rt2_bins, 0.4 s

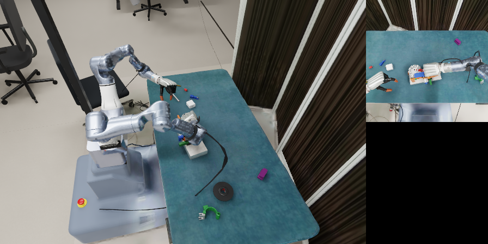R 418 -51 173, -6 -15 -99, -18 97 -14, 42, tips -23 94 112, -39 129 134, -34 77 77, -48 82 64, -65 80 58. L 313 197 208, -24 -79 -56, 65 -56 51, 65, tips -3 86 129, 11 139 149, 13 82 71, 32 78 72, 49 80 66. Camera 225 -829 1142, 12 65 -75, 98 -19 -1

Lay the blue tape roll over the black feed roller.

0 128 128 128 130 128 128 255 128 128 128 128 128 128 128 128 128 128 128 128 128 128 128 128 128 128 128 128 128 83 128 128 128 128 128 128 128 128 128 128 128 128 128 128 128
